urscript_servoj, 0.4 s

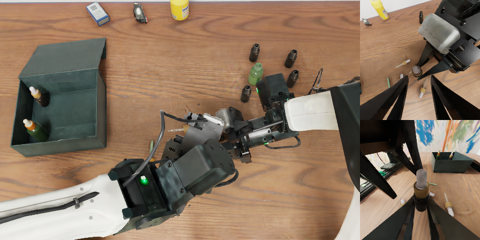R joints 15 113 49 -17 -75 -80, 248 -12 83, -22 94 -25, 97 22 -1, 22. L joints -62 77 41 -15 -28 -29, 226 -7 131, 67 -26 -69, -39 -92 -3, 43. Camera 6 -4 711, 44 7 -90, 5 -100 -5
servoj([0.2674, 1.9678, 0.8481, -0.2957, -1.3162, -1.4034]) # right
rq_move(193) # right
servoj([-1.0810, 1.3523, 0.7090, -0.2669, -0.4936, -0.5020]) # left
rq_move(134) # left

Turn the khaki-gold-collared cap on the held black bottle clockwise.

rq_move(226) # right
servoj([-1.0626, 1.4225, 0.7298, -0.2085, -0.5448, -0.5673]) # left
rq_move(148) # left
